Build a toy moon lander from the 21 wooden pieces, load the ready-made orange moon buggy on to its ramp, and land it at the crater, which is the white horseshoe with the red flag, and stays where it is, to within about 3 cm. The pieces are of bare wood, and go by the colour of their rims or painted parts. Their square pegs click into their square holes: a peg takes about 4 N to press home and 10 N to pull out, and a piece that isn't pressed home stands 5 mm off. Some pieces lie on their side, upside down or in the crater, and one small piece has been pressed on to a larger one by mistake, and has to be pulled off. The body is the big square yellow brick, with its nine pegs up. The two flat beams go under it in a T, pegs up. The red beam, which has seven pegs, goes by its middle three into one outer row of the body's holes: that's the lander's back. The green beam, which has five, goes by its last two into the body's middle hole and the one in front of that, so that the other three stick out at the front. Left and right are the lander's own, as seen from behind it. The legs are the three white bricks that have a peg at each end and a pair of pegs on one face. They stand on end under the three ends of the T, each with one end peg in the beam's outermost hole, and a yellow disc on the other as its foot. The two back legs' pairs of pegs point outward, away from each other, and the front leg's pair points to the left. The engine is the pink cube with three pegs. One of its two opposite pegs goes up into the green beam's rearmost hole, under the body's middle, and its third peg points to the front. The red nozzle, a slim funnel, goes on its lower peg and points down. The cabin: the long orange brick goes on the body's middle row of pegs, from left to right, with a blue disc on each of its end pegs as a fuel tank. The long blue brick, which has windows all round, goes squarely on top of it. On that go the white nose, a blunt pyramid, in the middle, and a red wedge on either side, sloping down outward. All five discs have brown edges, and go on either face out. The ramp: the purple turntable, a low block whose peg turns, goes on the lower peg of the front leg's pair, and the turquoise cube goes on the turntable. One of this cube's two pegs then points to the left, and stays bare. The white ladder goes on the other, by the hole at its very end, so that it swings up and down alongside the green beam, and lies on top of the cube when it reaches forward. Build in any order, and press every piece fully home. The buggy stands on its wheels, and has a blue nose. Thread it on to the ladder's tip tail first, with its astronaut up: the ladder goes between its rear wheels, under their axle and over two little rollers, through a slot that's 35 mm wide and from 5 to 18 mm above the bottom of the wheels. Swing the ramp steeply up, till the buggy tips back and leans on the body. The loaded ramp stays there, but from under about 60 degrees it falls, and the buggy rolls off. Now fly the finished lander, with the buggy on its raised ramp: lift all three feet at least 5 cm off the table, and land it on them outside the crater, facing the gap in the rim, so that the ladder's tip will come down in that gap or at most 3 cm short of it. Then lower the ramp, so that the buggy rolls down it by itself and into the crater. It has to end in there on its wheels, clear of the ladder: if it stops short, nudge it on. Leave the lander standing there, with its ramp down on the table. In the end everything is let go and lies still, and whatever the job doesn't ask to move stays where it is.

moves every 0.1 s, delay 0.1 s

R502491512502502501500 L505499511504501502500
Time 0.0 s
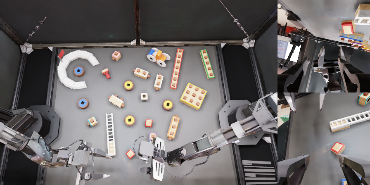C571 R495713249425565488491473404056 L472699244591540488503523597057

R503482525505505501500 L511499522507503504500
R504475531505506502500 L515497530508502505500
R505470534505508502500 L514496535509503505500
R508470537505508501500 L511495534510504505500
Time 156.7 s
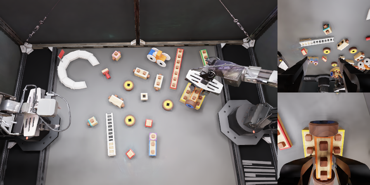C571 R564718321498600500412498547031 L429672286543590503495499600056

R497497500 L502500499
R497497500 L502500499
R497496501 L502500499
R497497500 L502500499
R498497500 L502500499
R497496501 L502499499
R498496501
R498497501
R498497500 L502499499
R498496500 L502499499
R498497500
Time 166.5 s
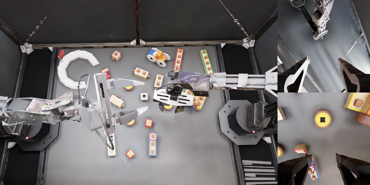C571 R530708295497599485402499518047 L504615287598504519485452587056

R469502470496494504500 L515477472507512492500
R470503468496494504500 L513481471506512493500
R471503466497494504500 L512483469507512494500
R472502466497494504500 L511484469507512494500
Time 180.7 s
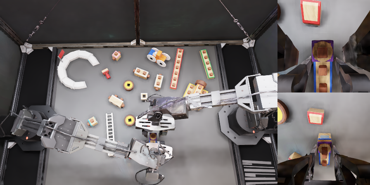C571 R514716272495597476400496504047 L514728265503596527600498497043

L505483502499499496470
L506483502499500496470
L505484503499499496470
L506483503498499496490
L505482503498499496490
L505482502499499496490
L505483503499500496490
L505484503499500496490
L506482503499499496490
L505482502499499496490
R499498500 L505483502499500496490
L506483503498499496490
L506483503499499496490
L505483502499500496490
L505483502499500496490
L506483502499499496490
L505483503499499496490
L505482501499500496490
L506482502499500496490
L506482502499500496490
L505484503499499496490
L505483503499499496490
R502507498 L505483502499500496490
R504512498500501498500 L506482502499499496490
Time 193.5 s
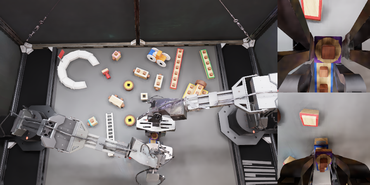C571 R516720271499597475400500505030 L514728264502597524600498498031

R498499504 L504485501499500497490
R499500503 L504486502500500497490
R500500503 L504485501499500496490
R499500503 L505486502500500496490
R499500504 L504485502499500497490
R499500504 L504486501499500497490
R498499503 L504486502499500497490
R499500502 L504486501499500497490
R499499503 L504485501499500497490
R499500503 L504486501499500497490
R499500503 L504486502499500497490
R499500503 L504486502499500496490
R498500503 L504487502499500497490
R499500503 L504486502499500497490
R499500503 L504485501499500496490
R499500503 L504486502499500497490
R499500503 L504485501499500496490
R499499503 L504486502499500497490
R499500502 L504486502500500497490
R500500502 L504485502499500497490
R499500503 L504486502499500497490
R499499503 L504485501499500497490
R498499503 L504485501499500497490
R498499503 L505486502500500496490
R498499503 L504485503500500497490
R499499503 L504485501499500497490
R496509503497501503490 L503487502497500497490
R493520501492501504490 L503488504496499498490
R495518503494501503522 L503487504496499498521
R498511505496502501522 L504487504497499498521
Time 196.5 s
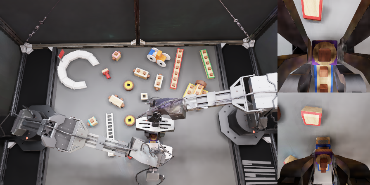C571 R515722270496595471400497504031 L513729264502597522600499499032

R500509506500502500518 L503487504498499498518
R499504505 L504486504499500497500
R501505504 L505484502499500496500
R501504504 L505485502499500497500
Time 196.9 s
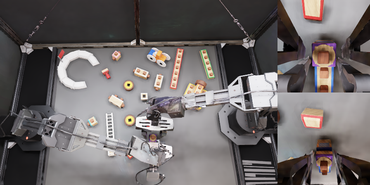C571 R514724270496595469400497505050 L513729264501598521600499499051

R501504504 L505485503499500497500
R501504504 L505484503499500496500
R500504504 L505485503499500496500
R502482505503500499500 L507469499500500495500
R502459507507500498500 L508453494502501493500
R502464509501500499505 L505441493501499492500
R502480507494499500505 L502433491498496491500
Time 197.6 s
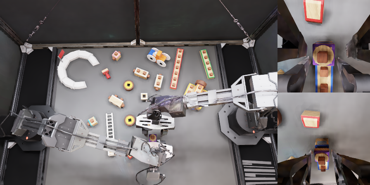C571 R516718272499596473400500506051 L513726264500597524600500499051

R501495508492500500500 L502438493497496491500
R497496513490502502500 L497440501496493491500
R495496511488502504500 L491441507496490490500
R495497510488502504500 L489447510496489491500
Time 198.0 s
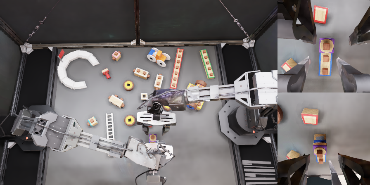C571 R516714273499593464400500504054 L512713263503597523600496506051

R497506505490502503500 L486449513496488491500
R497512501492502502500 L484447515495486490500
R498514499494501502500 L484448514496488490500
R499510500497501501500 L481450516495487490500
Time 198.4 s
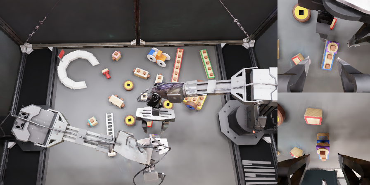C571 R515715274496588453400498505054 L507701266506598521597490520051

R500507502 L478452515495486490500
R500504504 L479456515495487491500
R501503503 L477457515495487491500
R500503503 L473458514494485490500
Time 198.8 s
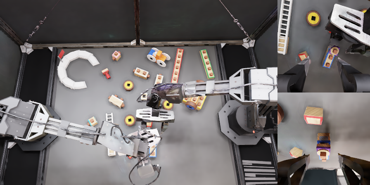C571 R515716273495588452400497505054 L500691270509598518593485535051

R500503504 L475461514495487491500
R501503504 L474463513495487490500
R499503504 L470465514494485490500
R500503503 L474469513495487491500
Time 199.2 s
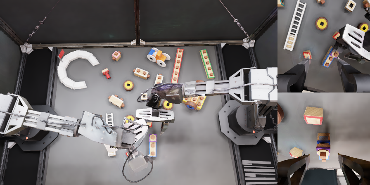C571 R515716273495588452400497505054 L492683273513598516586481548051

R500503504 L471471513495487492500
R500503504 L467473513494485492500
R499503504 L473474512495487492500
R499502504 L470477511494487491500
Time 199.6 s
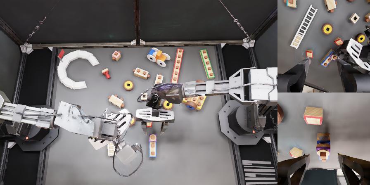C571 R515716273495588452400497505054 L481674276517598513574478564051

R500502504 L465479512494485491500
R500503504 L471480511495487492500
R500503504 L469483510494487493500
R500502504 L465487510494485493500
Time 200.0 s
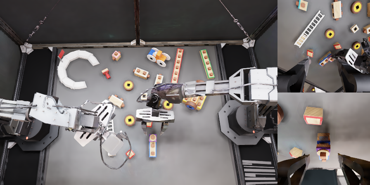C571 R515716273495588452400497505054 L471670279522597511561478576051

R500502504 L472488509495488493500
R500503504 L470490509494487492500
R500503504 L465493509493485492500
R500503503 L472493508494487493500
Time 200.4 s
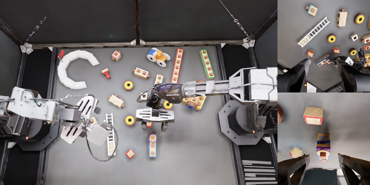C571 R515716273495588452400497505054 L460667282526596509547480586051

R500502504 L470497507494487494500
R501503504 L465499507493485493500
R501503503 L473498506495488494500
R500502504 L472502505494487494500
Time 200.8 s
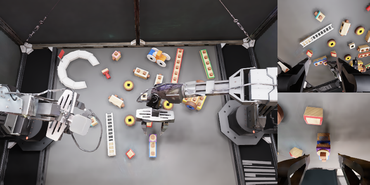C571 R515716273495588452400497505054 L449666283531595507531483594051

R500503504 L469506505493485494500
R499502503 L476504505494489494500
L479505504494489495500
L479508504494489496500
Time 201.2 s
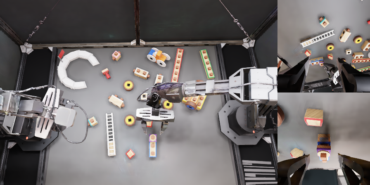C571 R514716274495587452400497505054 L441667284535594505518488598051

L480507503495490495500
R501502501 L484507503496492496500
L487507502496493497500
L490506502497493497500
